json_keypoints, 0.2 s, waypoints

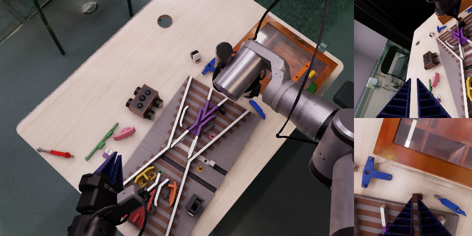R 470 -412 39, 23 -25 -94, -76 -65 -1, 10. L 406 -36 211, 71 -63 -30, -60 -32 -73, 12. Camera 169 -56 1024, 29 -16 -94, -48 -88 0
{"right": {"points": [442.2, -381.8, 152.1, 481.4, -402.3, 39.6, 458.8, -421.6, 39.2]}, "left": {"points": [320.0, 39.7, 247.2, 396.1, -41.5, 199.3, 415.4, -30.9, 223.1]}}

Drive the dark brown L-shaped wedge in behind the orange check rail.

{"right": {"points": [442.7, -380.8, 152.0, 477.7, -405.5, 39.5, 462.4, -418.3, 39.3]}, "left": {"points": [320.5, 39.8, 247.1, 396.2, -41.5, 198.8, 416.4, -30.6, 223.7]}}
